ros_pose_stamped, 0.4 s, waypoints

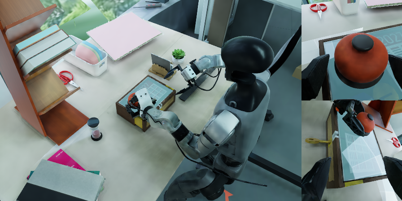R 297 -51 123, 46 77 -44, 82 -18 54, 76. L 385 79 88, 87 -35 -35, -37 -93 1, 84. Camera -129 679 1012, 38 -52 -76, -81 -59 0
right_pose: {position: {x: 0.2974, y: -0.0515, z: 0.1228}, orientation: {x: -0.566, y: -0.633, z: -0.518, w: 0.100}}
right_gripper: {position: 0.0759}
left_pose: {position: {x: 0.3848, y: 0.0789, z: 0.0884}, orientation: {x: 0.808, y: -0.155, z: 0.558, w: 0.111}}
left_gripper: {position: 0.0837}

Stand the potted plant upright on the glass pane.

right_pose: {position: {x: 0.3124, y: -0.1308, z: 0.1170}, orientation: {x: -0.679, y: -0.447, z: -0.579, w: 0.066}}
right_gripper: {position: 0.0811}
left_pose: {position: {x: 0.3611, y: 0.0874, z: 0.0994}, orientation: {x: 0.806, y: -0.155, z: 0.560, w: 0.110}}
left_gripper: {position: 0.0841}
